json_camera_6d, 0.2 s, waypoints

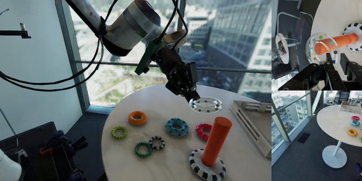R 171 21 405, 44 85 -29, -30 45 84, 21. Camera 432, 0 -88 -47
{"arm": {"position": [0.171, 0.021, 0.405], "rotation": [-0.846, 0.283, -0.451, -0.300, 0.448, 0.842], "gripper": 0.021}}

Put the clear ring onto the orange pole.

{"arm": {"position": [0.183, 0.022, 0.393], "rotation": [-0.866, 0.235, -0.442, -0.301, 0.459, 0.836], "gripper": 0.000}}
